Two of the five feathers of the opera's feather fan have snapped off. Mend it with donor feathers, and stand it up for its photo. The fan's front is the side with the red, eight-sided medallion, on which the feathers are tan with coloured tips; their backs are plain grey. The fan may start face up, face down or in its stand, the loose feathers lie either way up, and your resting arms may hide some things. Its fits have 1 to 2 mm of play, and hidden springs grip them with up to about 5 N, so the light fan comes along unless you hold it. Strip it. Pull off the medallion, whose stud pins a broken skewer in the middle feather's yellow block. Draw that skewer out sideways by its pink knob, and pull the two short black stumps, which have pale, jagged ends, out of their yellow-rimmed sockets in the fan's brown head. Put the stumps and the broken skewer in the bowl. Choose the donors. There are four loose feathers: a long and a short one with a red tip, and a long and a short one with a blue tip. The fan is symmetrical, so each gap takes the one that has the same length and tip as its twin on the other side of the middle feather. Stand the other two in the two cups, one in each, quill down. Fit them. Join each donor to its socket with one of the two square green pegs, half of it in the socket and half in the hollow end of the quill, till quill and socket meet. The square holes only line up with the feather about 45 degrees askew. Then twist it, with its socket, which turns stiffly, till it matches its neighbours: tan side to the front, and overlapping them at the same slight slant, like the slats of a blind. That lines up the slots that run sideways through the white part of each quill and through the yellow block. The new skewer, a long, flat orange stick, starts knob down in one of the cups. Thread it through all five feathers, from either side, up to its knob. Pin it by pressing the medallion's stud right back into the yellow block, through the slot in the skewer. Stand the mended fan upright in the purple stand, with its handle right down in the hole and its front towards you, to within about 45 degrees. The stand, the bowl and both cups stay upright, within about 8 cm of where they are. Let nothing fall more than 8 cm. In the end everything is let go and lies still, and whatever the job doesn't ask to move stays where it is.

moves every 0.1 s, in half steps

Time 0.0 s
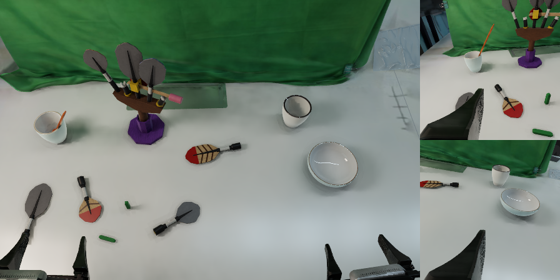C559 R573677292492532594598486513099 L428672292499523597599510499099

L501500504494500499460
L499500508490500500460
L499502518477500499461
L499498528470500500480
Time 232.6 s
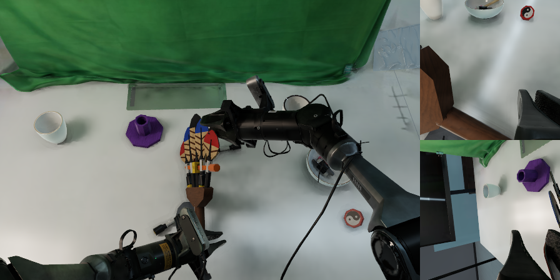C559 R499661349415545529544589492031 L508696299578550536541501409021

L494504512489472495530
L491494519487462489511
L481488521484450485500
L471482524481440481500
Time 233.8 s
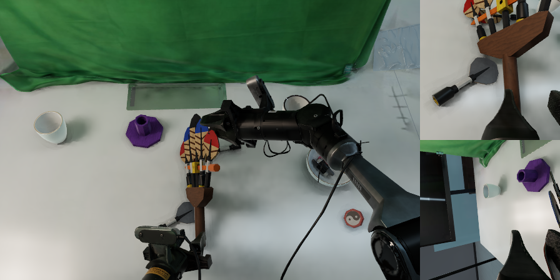C559 R499661349415545529544589492031 L492695300537558573591463483042

L481542504486484501500
L496538515491494502500
L499528513494498502500
L502520506
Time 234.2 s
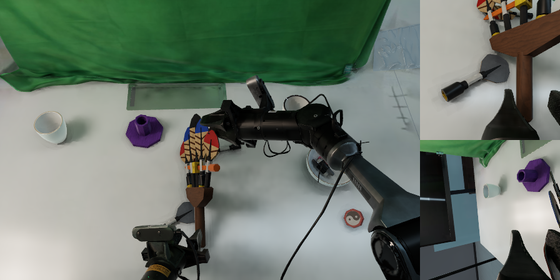C559 R499661349415545529544589492031 L491698302533560573592462490042

L503518498495504504500
L502518496495504504500
L501516494495504504500
L501516494495502504500
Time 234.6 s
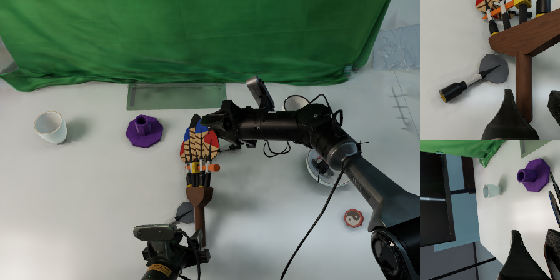C559 R499661349415545529544589492031 L491699302533560573592463489042

L499514496495502504500
L500510497
L499506498
hold
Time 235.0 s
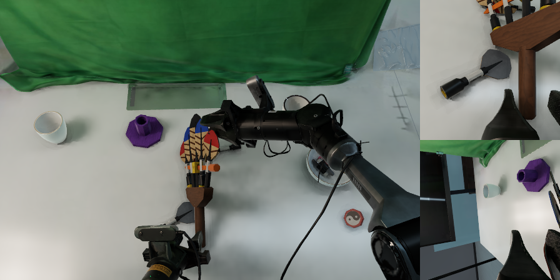C559 R499661349415545529544589492031 L491700302533562571592464489042

hold
hold
L502500506
L505498514502500499500
L511498525502500496500
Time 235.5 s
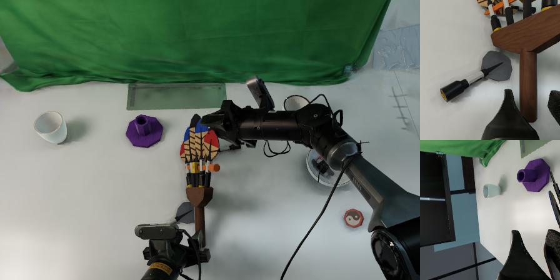C559 R499661349415545529544589492031 L491701303533562571592464489042

L515496534504500495500
L520500540504500495500
L523504545504500495500
L521510539
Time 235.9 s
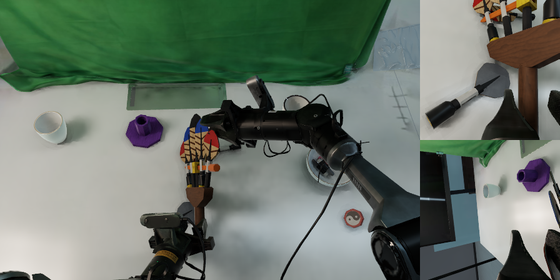C559 R499661349415545529544589492031 L494702310534560573592462489042

L518514534
L515512524
L510508517
L507502510
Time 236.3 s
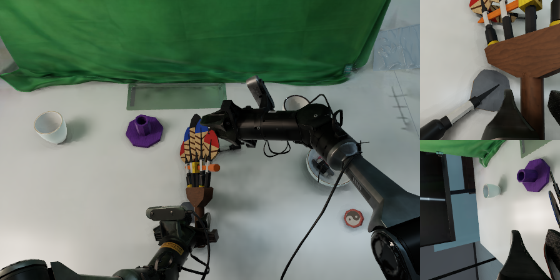C559 R499661349415545529544589492031 L496704314534560573592461489042

L504500505
hold
L503498500
L503496500
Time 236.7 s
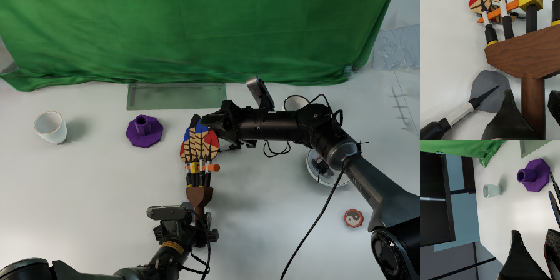C559 R499661349415545529544589492031 L496704314534560572591461489042

L501496502
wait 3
L501498502502500499460
L500498500502500499460
L500498500502500499474
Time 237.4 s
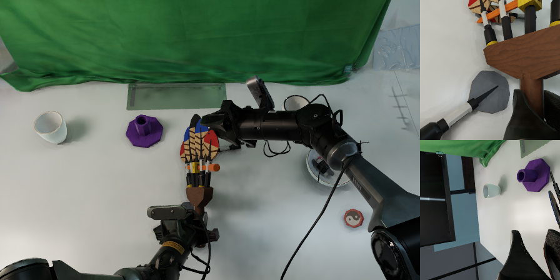C559 R499661349415545529544589492031 L496704314535560572591461489022

L500500500500500500479
L498500501500500500479
L498500501500500500479
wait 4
R508496497500500500525
R516490495500500500525
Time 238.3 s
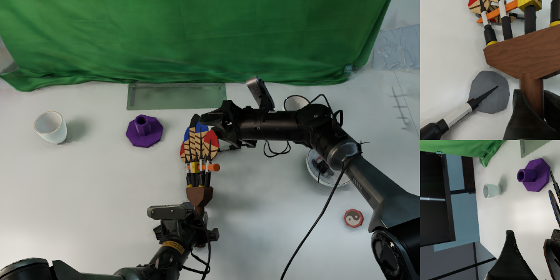C559 R500661349415545529544589492048 L496704314535560572591461489022

R528482492500500500513
R541476488
R549470486
R554468483
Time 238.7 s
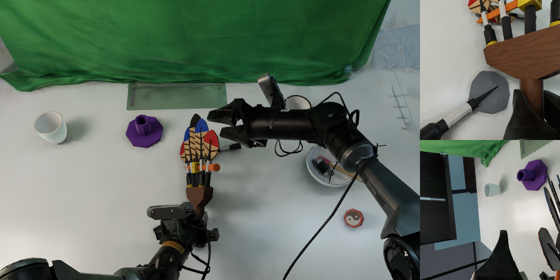C559 R505657347415544529544589493055 L496704314535560572591461489022

R562478477504494492500
R569488472511488485500
R570520466522478466500
R567548463533468454500
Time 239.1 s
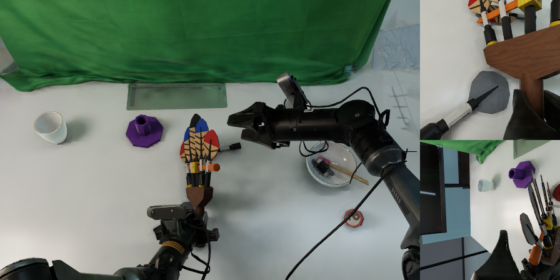C559 R516655343419551527554584504055 L496704314535560572591461489022

R564566463537460446500 L497486500
R567570463537456443500 L492470499
R570568464536454444500 L480446507504500502490
R576564464536452444500 L470424517510500503490
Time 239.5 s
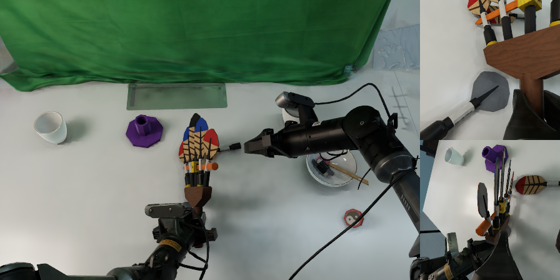C559 R526666337432570521572560535055 L494701314534561571592462488022

R578562465531450445500 L446418555527506517490
R583560464530448446500 L424424586540514530490
R586556465525446447500 L402432599548520545490
R588552465523444446500 L395434597551526552490
